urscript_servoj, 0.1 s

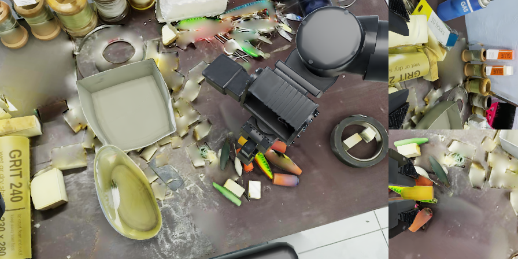R joints -85 -50 100 -110 -144 57 -62, 326 -171 44, 0 0 -100, 53 -85 0, 20. L joints 19 9 28 -154 -13 72 -55, 374 331 144, 79 -22 -57, -26 -96 0, 82. Camera 167 -3 767, 30 -8 -95, -26 -97 0
servoj([-1.4864, -0.8788, 1.7468, -1.9133, -2.5109, 0.9966, -1.0781]) # right
rq_move(194) # right
servoj([0.3267, 0.1601, 0.4954, -2.6936, -0.2254, 1.2625, -0.9624]) # left
rq_move(0) # left

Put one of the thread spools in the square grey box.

servoj([-1.5724, -0.9078, 1.7417, -1.9558, -2.6451, 1.0203, -1.1578]) # right
rq_move(225) # right
